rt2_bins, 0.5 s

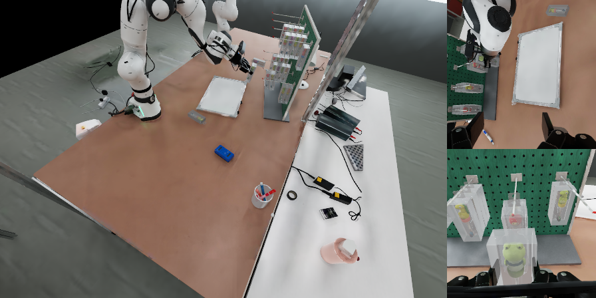R 505 -16 231, 80 28 -53, 33 -94 1, 46. L 38 81 497, 62 -19 -76, -78 -27 -57, 75. Camera 851 -1152 876, -24 55 -80, 88 47 6

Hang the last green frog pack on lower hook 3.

0 131 129 126 128 127 128 241 128 128 128 128 128 128 39
